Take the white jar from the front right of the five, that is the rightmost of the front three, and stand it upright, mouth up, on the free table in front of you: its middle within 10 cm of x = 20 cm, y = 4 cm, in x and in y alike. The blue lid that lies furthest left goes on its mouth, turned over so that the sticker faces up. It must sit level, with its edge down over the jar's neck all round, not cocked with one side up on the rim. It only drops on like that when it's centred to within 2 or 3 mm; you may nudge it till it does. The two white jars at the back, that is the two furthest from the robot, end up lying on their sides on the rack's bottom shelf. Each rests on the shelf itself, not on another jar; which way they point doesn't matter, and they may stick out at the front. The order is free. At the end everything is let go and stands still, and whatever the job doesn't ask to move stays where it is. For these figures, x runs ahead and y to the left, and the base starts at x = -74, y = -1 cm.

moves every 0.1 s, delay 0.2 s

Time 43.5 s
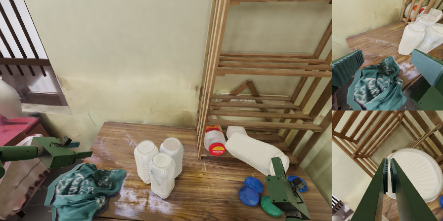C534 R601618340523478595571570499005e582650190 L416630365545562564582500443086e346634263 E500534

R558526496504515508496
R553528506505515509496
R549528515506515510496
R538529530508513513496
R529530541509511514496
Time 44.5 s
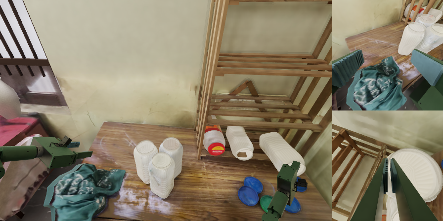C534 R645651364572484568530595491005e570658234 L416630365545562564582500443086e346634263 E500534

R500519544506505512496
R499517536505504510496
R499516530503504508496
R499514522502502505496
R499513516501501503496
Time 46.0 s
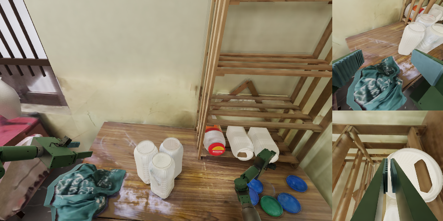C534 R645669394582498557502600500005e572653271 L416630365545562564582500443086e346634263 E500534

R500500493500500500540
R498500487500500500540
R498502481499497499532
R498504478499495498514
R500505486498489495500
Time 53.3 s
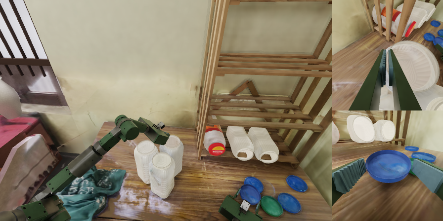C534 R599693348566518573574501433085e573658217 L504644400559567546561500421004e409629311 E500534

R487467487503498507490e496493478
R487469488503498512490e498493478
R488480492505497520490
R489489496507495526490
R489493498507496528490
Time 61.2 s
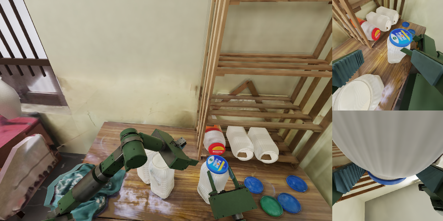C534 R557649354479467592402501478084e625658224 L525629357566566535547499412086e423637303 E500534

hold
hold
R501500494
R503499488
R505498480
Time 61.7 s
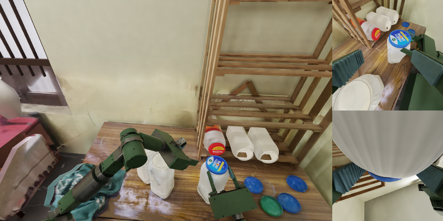C534 R557649354479467592402502478086e626658223 L525629357566566535547499412086e423637303 E500534

R506498473
R507499471
R507499471e515490481
R505499478e513492487
R504500485
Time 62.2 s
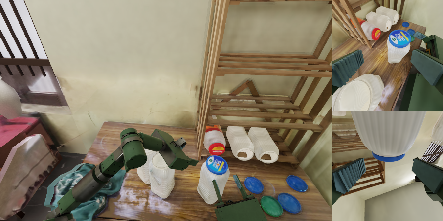C534 R560648341479467592402502479086e630655215 L525629357566566535547499412086e423637303 E500534

R502500492
hold
hold
hold
hold
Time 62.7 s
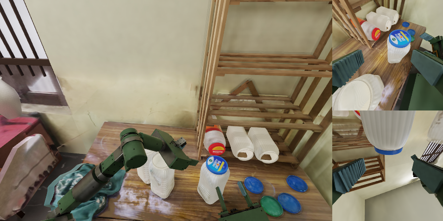C534 R561648336479467592402502478086e633652211 L525629357566566535547499412086e423637303 E500534

hold
hold
hold
hold
hold
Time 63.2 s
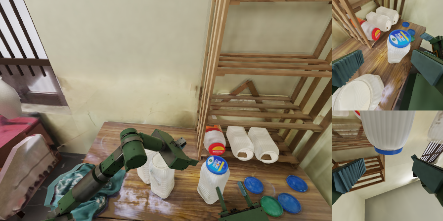C534 R561648336479467592402502478086e633652211 L525629357566566535547499412086e423637303 E500534

hold
hold
hold
hold
hold
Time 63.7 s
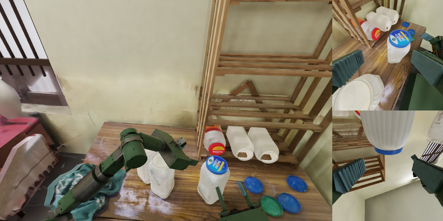C534 R561648336479467592402502478086e633652211 L525629357566566535547499412086e423637303 E500534

done
